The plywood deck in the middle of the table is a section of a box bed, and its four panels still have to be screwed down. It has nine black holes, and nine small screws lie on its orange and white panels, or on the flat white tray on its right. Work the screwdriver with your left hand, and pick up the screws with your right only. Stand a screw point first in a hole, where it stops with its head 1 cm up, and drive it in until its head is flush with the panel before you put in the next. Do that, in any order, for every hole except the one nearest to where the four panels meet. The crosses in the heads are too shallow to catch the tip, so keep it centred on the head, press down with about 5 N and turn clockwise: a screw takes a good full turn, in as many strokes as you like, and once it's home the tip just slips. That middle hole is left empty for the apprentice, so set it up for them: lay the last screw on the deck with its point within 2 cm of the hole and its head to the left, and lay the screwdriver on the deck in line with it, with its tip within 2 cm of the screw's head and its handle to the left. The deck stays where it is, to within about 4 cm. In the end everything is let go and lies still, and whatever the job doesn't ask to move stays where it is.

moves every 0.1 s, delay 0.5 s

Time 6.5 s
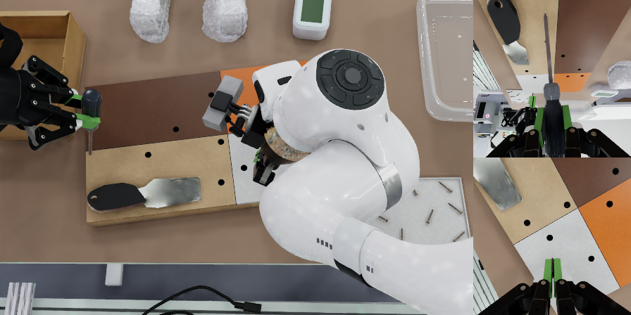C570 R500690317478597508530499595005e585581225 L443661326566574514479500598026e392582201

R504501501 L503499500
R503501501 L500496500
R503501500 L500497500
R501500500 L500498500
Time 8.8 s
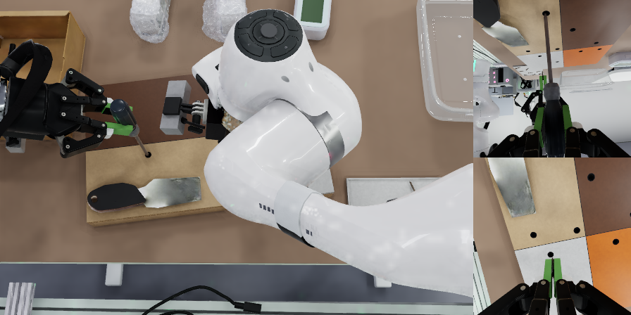C570 R493690319488599501507500600005e577586234 L454669325585552506493500600026e391581215

L501501501500500500514
L501501501499500509514
L500501501498500518506
L501498501498499525500
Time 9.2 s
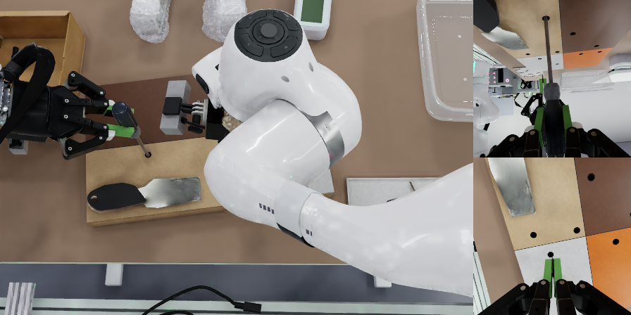C570 R493690319488599501507500600005e577586234 L454671326585552507493500600026e391581216

L500499499497499525500
L499503500497500526500
L499501501497500526500
L498500502497500527500
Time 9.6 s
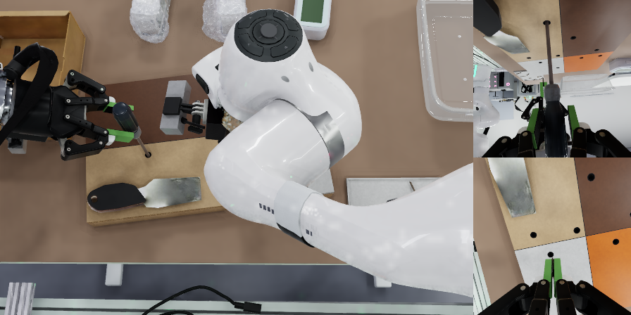C570 R493690319488599501507500600005e577586234 L454672326581558506493500600040e392581215

L498501501497500527500
L498500502497499527500
L499500502497499526500
L499499502498500522500
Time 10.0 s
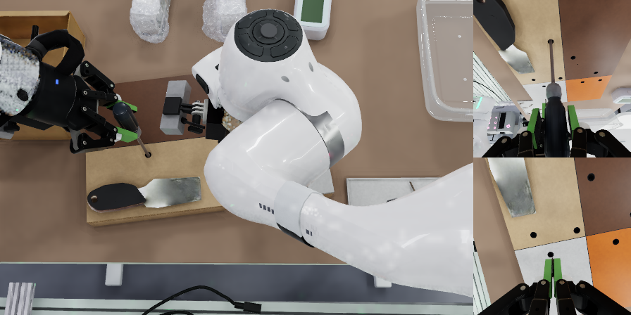C570 R493690319488599501507500600005e577586234 L454671325555584504493499600040e394581211

L499499503498500518500
L498500502499500509500
hold
L499501501500500499460
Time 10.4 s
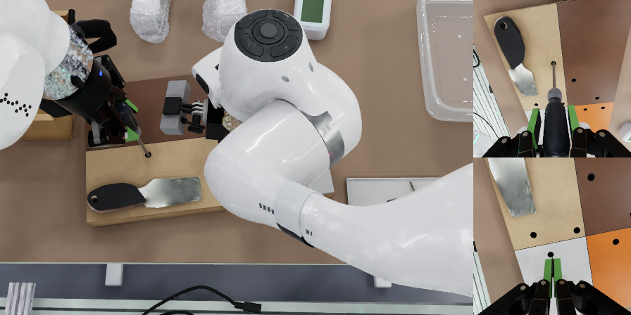C570 R493690319488599501507500600005e577586234 L454672325519598502493499600040e398581214

L500502500500500500460
L501502500500500500464
L500501500500500500474
L500492500500500500474
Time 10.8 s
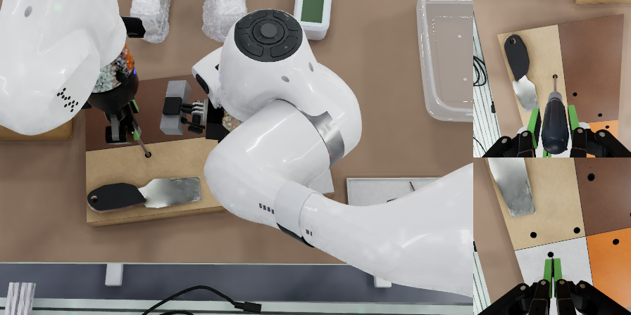C570 R493690319488599501507500600005e577586234 L454671325498600500493500600040e401581220

L500483500500500500474
L486473507500496500490
L472471513500492499490
R496500501500492496495 L455479521500491499490
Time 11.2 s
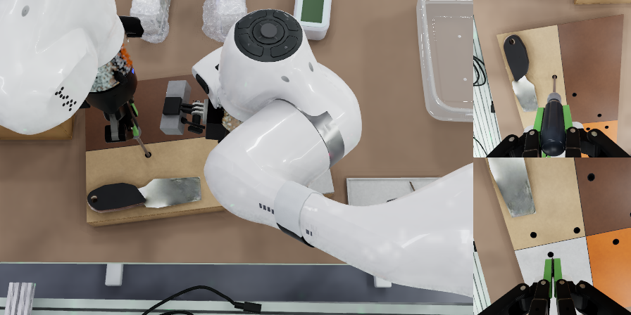C570 R493690319488599501507500600005e577586234 L453672325499600500493500600027e401581220

R492500502500484492495 L452486522500492499490
R479500503501477488495 L456494521499493500490
R472500505503472486495 L462497520499493500490
R465500504505470485495 L482499511500496500490
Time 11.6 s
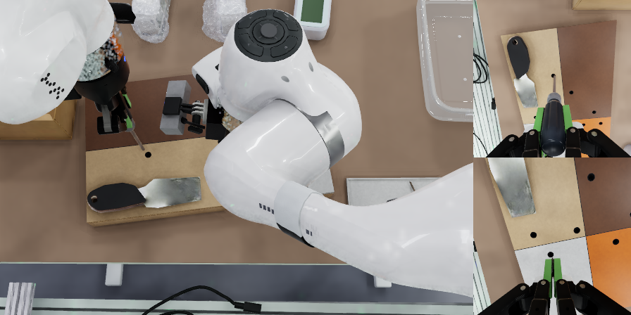C570 R493690319488599501507500600005e576586234 L450664327499600501489499599027e401581219

R463500505506470485495 L495499504
R462501505508471486495 L503499499
R461503504509471487495
R462505503511470489494
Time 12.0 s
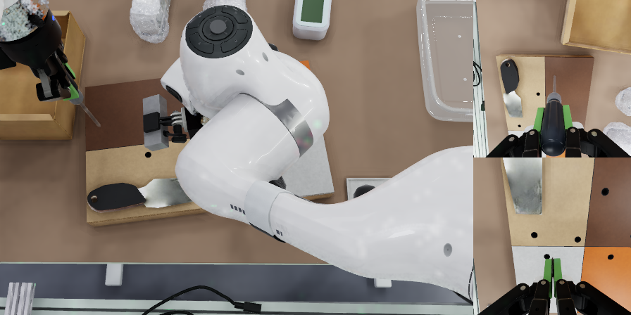C570 R488690320501600501479499598005e570590238 L431659336500600501476499597027e399581220

R463505503512470490495
R465508503513470492495
R467512503513470493494
R478516503510479497495
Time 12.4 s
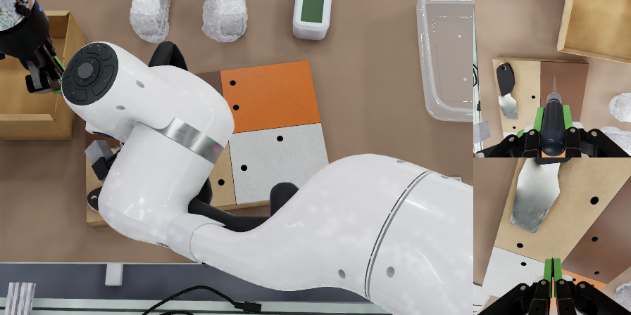C570 R472691322519597516438499579005e556600243 L428659338500600501474499597027e399581222

R488518502506488499495
R496509502503494500495
R498502500
R500498499
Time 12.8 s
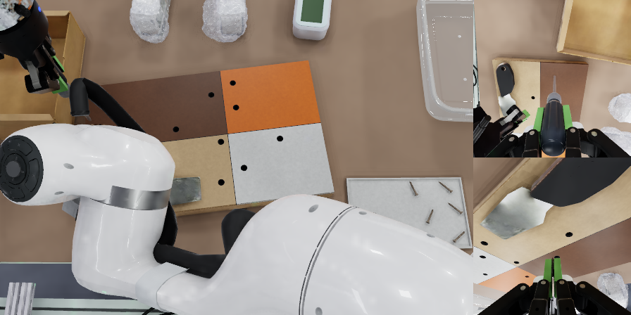C570 R456694323520588542410500543005e547606241 L428659338500600501474499597027e399581222

hold
hold
hold
hold
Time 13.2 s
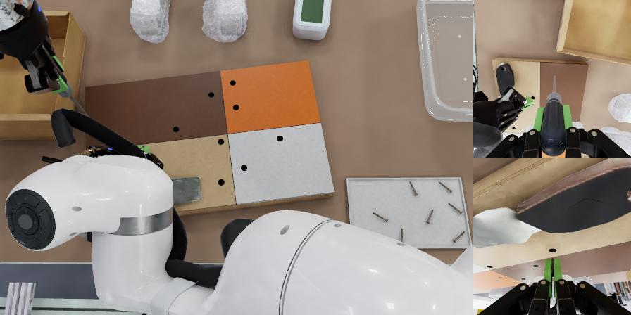C570 R451700323514584552404499527005e545607240 L428659338500600501474499597027e399581222

hold
R500504499
R500508498
R499510499
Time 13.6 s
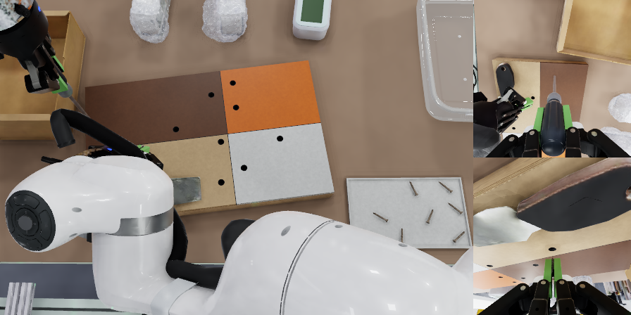C570 R451699323514584552404499527005e546607240 L428659338500600501474499597027e399581222

R499509501
R499507502
R499506501
R499504500
hold
R499500500500500500514
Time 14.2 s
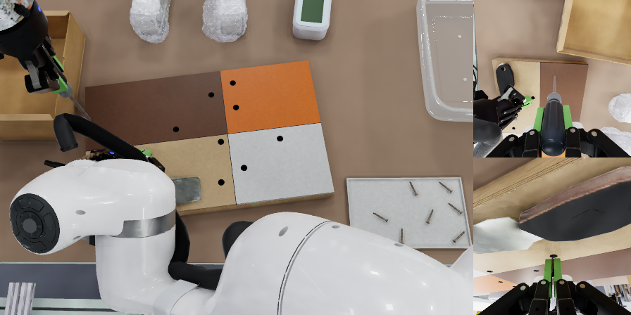C570 R452702323514584552404499527005e545607240 L428659338500600501474499597027e399581222

R499499500500500500510
R499490500500500500509
R500480501
R522481493493508501500
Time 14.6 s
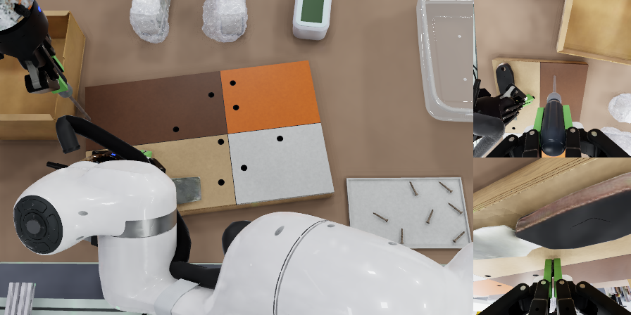C570 R452704323514584552404499527005e545608240 L428659338500600501474499597027e399581222

R542489484485516504500
R558494479480522508500
R561493478479526511500
R562495475479528513500 L521500491
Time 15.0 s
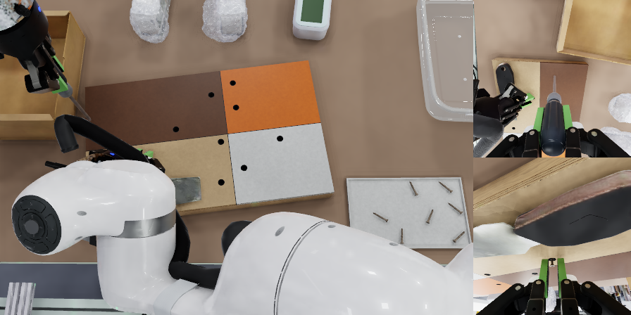C570 R451702323514584552404499527015e546607240 L428659338500600501474499597027e399581222

R559497476481529515500 L541501481500499500490
R558499477485530517500 L556504473
R557499476488531517500 L552506473
R557500475492533516500 L538513482500498500490
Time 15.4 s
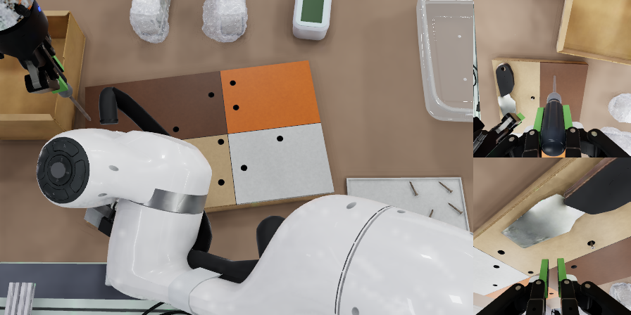C570 R469697317517594529415499552015e557597239 L428659338500600501474499597027e399581222

R557501476495534514500 L529518487
R556503477499536507500 L512512495
R555504477500537502500 L503504499
R550504479501537498500 L498498500
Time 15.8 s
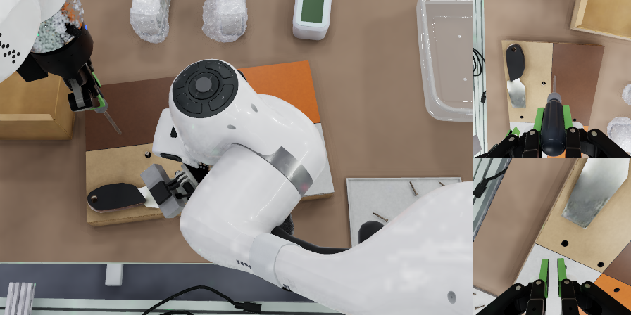C570 R493695307500600500447500585015e576585231 L445660330500600501474499597027e400581220

R551506481501537497500 L499499498
R547508483500537496500 L500500498
R543509484499537496500
R536512487497537495500
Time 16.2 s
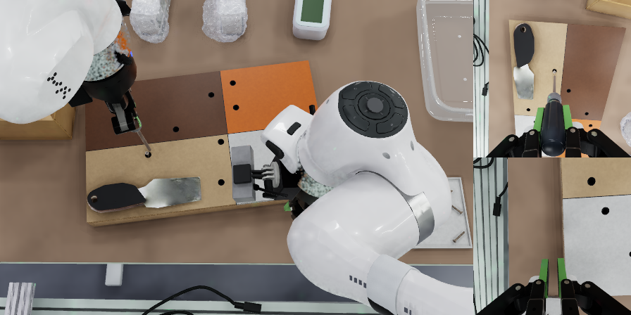C570 R517696297484599499499501600015e594579214 L455665326499600501472499596027e401581219

R533515488496536494500
R520516493496529495500
R511515497496523495500
R502508500497512498500
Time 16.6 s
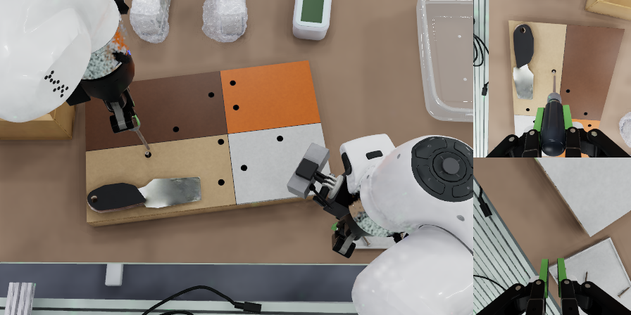C570 R538699289489599506554501584015e603579198 L454665326499600501472499596027e401581219

R500502502499503499500
R500498501
hold
hold
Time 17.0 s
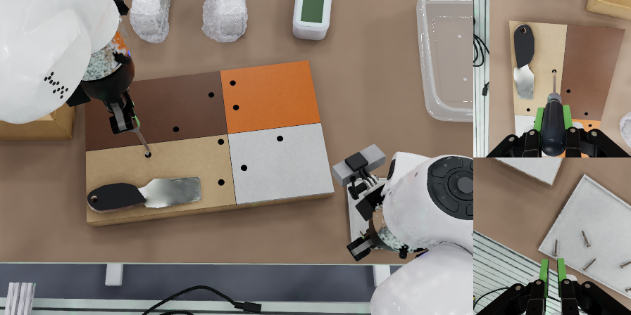C570 R549705284498600503587500549015e602580193 L454665326499600501472499596027e401581219

hold
hold
hold
hold
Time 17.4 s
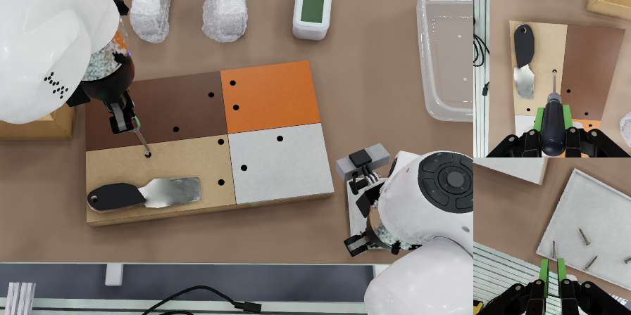C570 R550706285500600501590500543015e600579195 L454665326499600501472499596027e401581219

R498507505499500500494 L497502499
R497515511499501500494 L495504499
R496519512 L496506499
R497517509501501500500 L499506500
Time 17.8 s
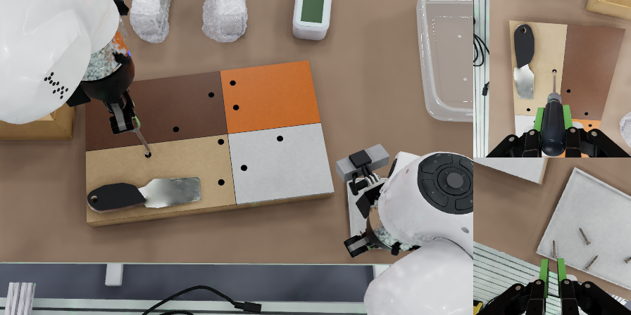C570 R550706284500600501590500543015e600579196 L454665326499600501472499596027e401581219

R498510503 L501505500
R500509501 L501504500
R501506501 L500504500499520500490
R501503501 L500504500499540500490
R500502500500500500491 L499504500499546500490
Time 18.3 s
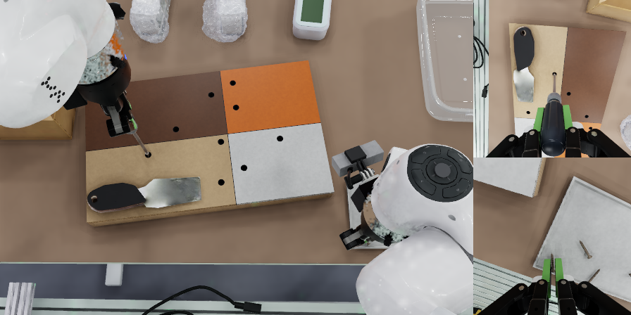C570 R549712288500600500591500542008e597579203 L453666325500600501472499596027e401581218

R500501500500500500491 L499504500500546500490
R500501500500500500492 L499504500500546500490
L499504500500546500490
L499504500499546500490
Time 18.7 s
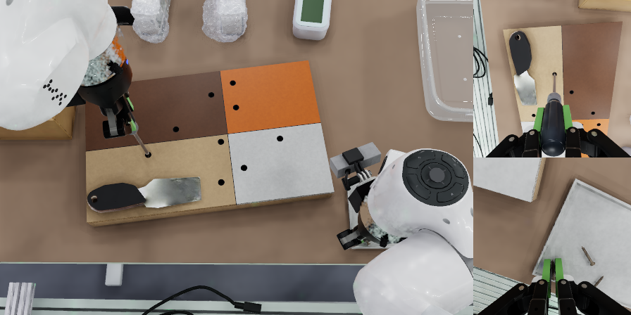C570 R548714288500600501591500541008e595578205 L453667325500600501494499600027e401581218

L499504500499546500490
R501495504500494500496 L499504501500545500490
R501489508500488500496 L499505501500545500490
R501488513500475500496 L499505501500546500490
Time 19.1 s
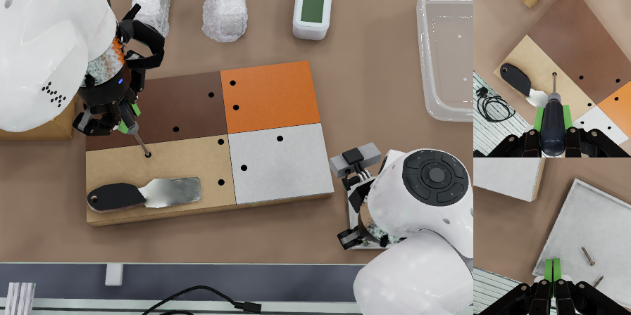C570 R549714288500600501591500541004e595578205 L453667325500600501560499580027e400581218

R502490514499463499496 L499504501500546500490
R503495516499461500496 L499504501500546500490
R503496518499461500496 L499504501500546500490
R502498519500461500496 L499504501500546500490
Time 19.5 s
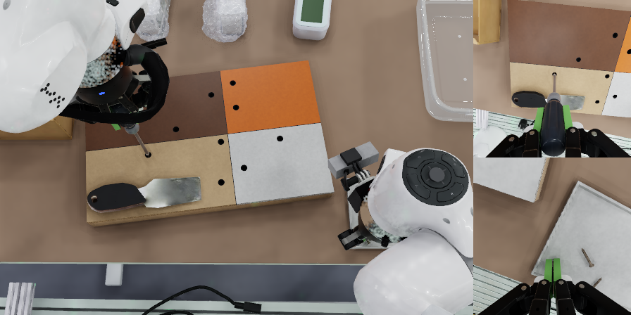C570 R549714289500600501588500547004e596578205 L452667324501600500598499521027e399581218

R501499517500461500496 L499504501500546501490
R501501517499461500496 L500505501500546501490
R502502516499461500496 L499505501500545500490
R501504511500472500496 L499505502499545500490
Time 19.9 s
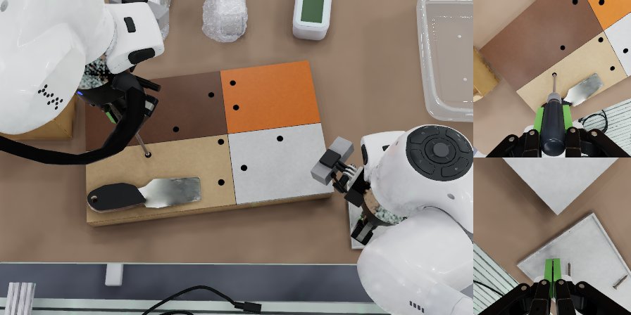C570 R550710295500600501552499585004e596578208 L452668325501600500588499452027e399581218

R501505508500482500496 L499505502499546500490
R500505503500491500496 L500505501499546501490
R500505502 L500505501500546501490
R499504501 L500504501500546500490
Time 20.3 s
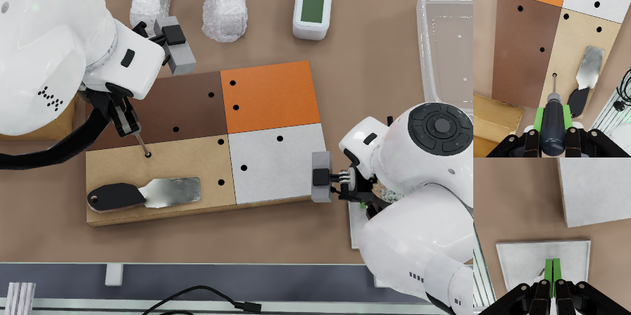C570 R550711302500600501495499600004e596579214 L452668325500600500536500407027e398581219

R499503500 L499504502499546500490
L499505502499546500490
L500505501500546501490
R500499499500500500514 L500498501500525501490
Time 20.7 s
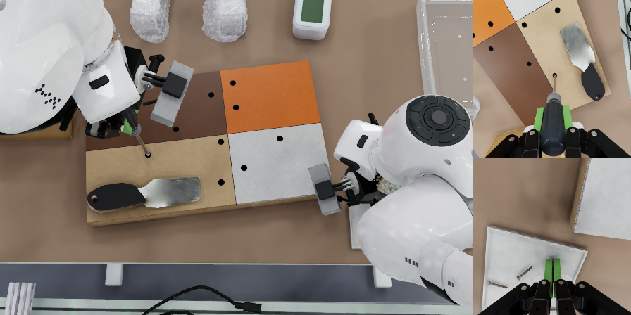C570 R551713305500600501472499596004e595579218 L452668326500600500466500406027e397581219

R500498499500500500511 L500492501500505501490
R500492499500500500510 L500492501499479500490
R500486500 L499496500499459500490
R507482501496500512500 L500501499500454501490
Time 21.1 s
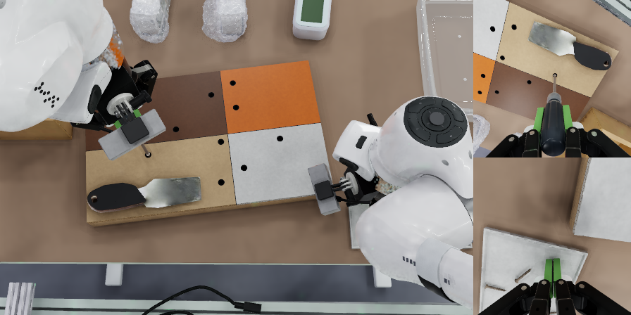C570 R551714305500600501472499596004e594579219 L452668326500600500413500451027e397581220

R514483503492500523500 L501501499500454501490
R520488505489500533500 L501500498500454501490
R514492503489499534500 L499499499500454501490
R508495504489499536500 L500500498501454501490
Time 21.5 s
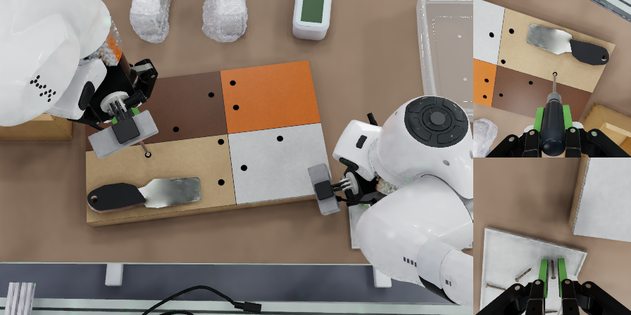C570 R551713305500600501472499596015e595579218 L452666326500600499418500443027e397581220

R510498506489499536500 L501500498501454501490
R507500506491499530500 L500501498500454501490
R504502506493499523500 L500500499500454500490
R498500503497499511500 L501500499500454500490
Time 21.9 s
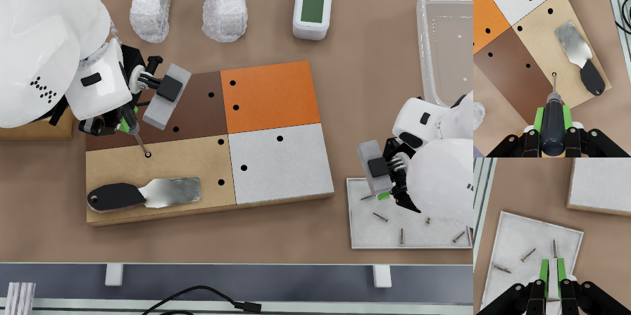C570 R557707306466594491473500596014e601579217 L451666325500600499474499403027e397581219

R499498503500500504500 L501500499500454501490
R498495500 L501500498500454501490
R498497499 L501500499500454501490
L501500499500453501490
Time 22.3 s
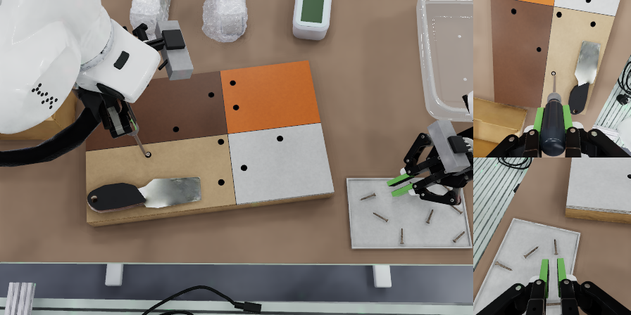C570 R561707307428566480473500596014e599581230 L451666324500600499543499410027e397581218

L501500499500453501490
L501500499500474501490
L501499499500495500490
hold
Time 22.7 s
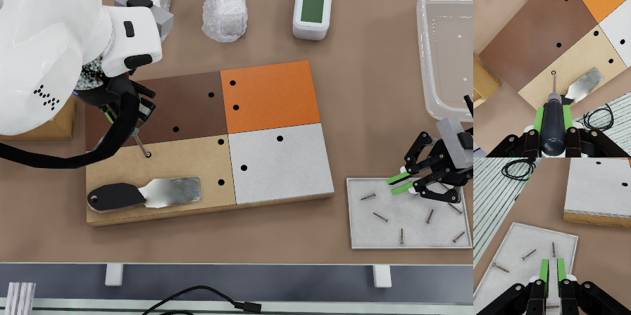C570 R561706307424561479473500596014e598583235 L452666324501600499592499460027e398581218

hold
hold
hold
hold
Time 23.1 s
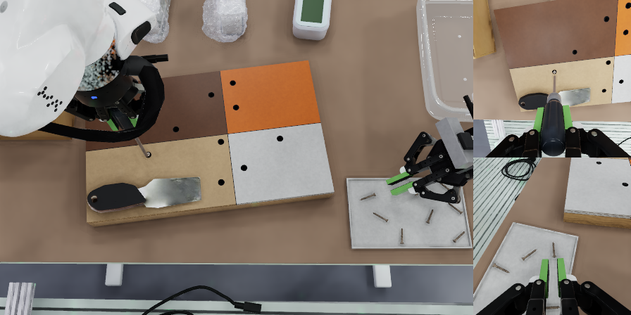C570 R561706307424561479473500596014e598583235 L452667323501600500600499508027e399581217

hold
R489503497500498500500 L499502503
R478507494 L499505507
R475512494500497499500 L499507506
R483515495500497499500 L500506504
R494511498 L500504501
R499508501 L500504500
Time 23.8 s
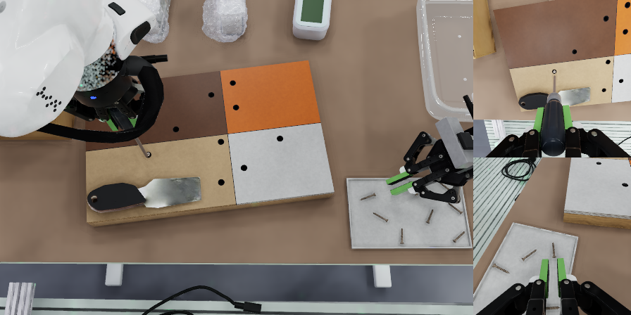C570 R560706307424561478472500596014e597583236 L452666323501600500600499508027e399581217

R500503501 L500505500501520501490
L500505501501541501490
R501500500500500500485 L499505501500546500490
R501500500500500500485 L498505502499546499490
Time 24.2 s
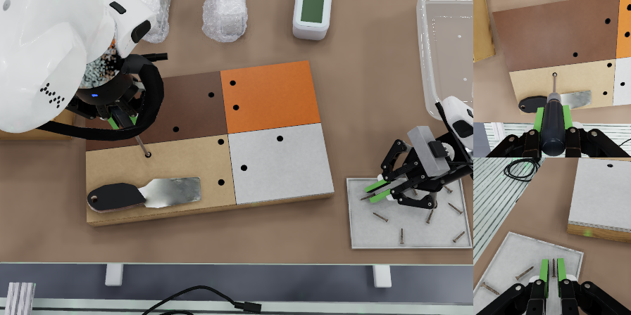C570 R552711305425561475468500595014e594584238 L452668325501600499600499508027e399581219

R501500500500500500487 L499505502499546499490
R500500500500500500494 L500505501500546500490
R500500500500500500494 L500505501500546500490
R500500500500500500494 L500505501500546500490
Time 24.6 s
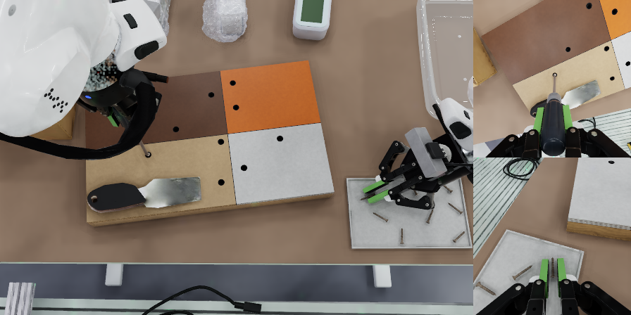C570 R552712305425561475468500595013e593585240 L452669324500600500595500469027e399581219

R496486500501498497494 L500505501499545500490
R492471501503496493494 L500505501499545500490
R475458502508489483494 L500504501499546500490
R462459502512483475494 L500504501499546500490
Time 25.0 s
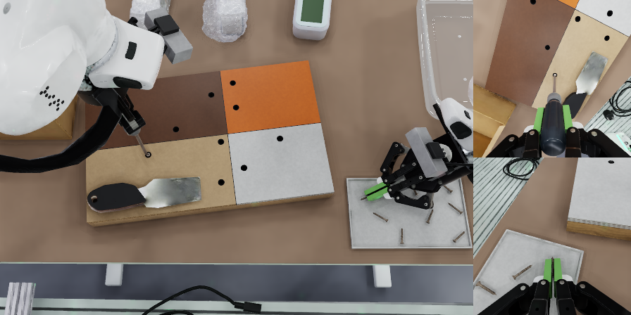C570 R552712305425561475468500595005e593584239 L452669325500600499551500414027e398581219

R450470503515481471494 L500504500500546500490
R451479505517481473494 L500504500500546500490
R454487504519481476494 L500504500499546500490
R450488504521482477494 L499504500499546500490
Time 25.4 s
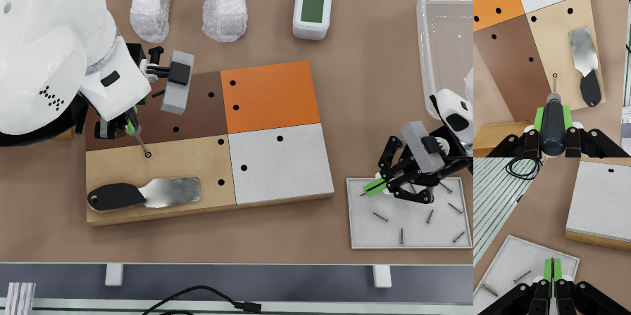C570 R550705306431567473463499593005e595582234 L452669326499600500484499401027e398581220

R447493503523482478494 L499498500499525500490
R448497504524482480494 L499492500500505500490
R450501504526482483494 L492480500500481500490
R450503504527482485494 L484471499500463501490
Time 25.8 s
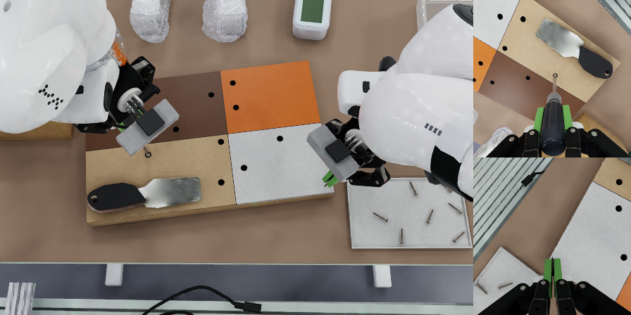C570 R529693307470593477437499577005e594580224 L452669326499600500423500436027e397581220

R453510501529482487494 L473476497500458501490
R455515502530482489494 L471487497500459501490
R469520502521487494494 L482499499500458501490
R482521502511494498494 L495501500500457500490
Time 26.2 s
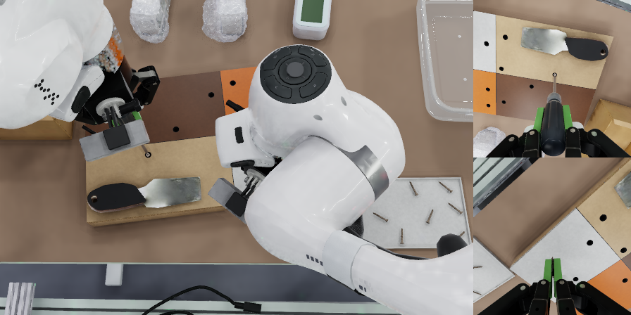C570 R507690308503600506417500555005e584581225 L452667326500600500410500457027e397581220

R494508506504498500494 L505501499500476500490
R497500502 L502501500500495500490
R498497499
R499498499
